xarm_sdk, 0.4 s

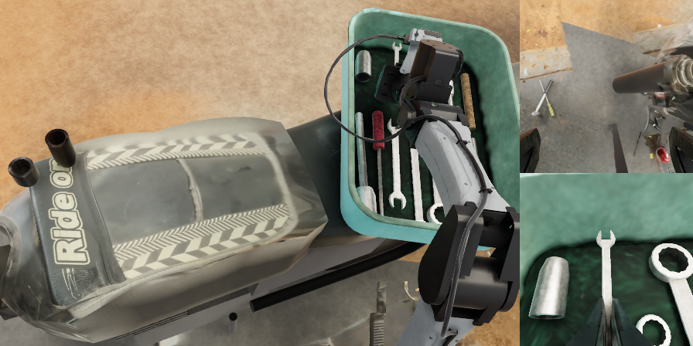R 545 -514 61, 77 -34 -54, -40 -92 1, 7. L 280 358 168, 46 1 -89, -1 -100 -2, 98. Camera 60 -7 752, 42 -24 -88, -26 -96 13
right.set_servo_cartesian([545.4, -513.8, 60.9, 178.5, -57.2, -22.1])
right.set_gripper_position(59)
left.set_servo_cartesian([280.4, 358.2, 168.3, -178.9, -27.3, -1.2])
left.set_gripper_position(850)

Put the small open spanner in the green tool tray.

right.set_servo_cartesian([547.7, -508.9, 26.0, 179.3, -54.0, -20.8])
right.set_gripper_position(0)
left.set_servo_cartesian([280.5, 357.8, 168.4, -179.1, -27.3, -1.0])
